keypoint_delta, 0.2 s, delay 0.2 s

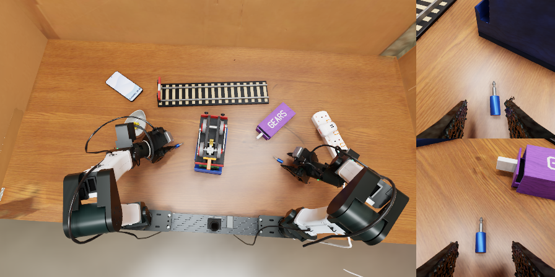R 306 860 192, -65 61 45, 54 -4 84, 46. L -136 852 259, 69 61 39, 45 5 -89, 33. Camera 901, 1 95 31, 100 -1 0

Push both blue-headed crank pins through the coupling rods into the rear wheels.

R493517503503496506490502486 L509521497501502491496506499
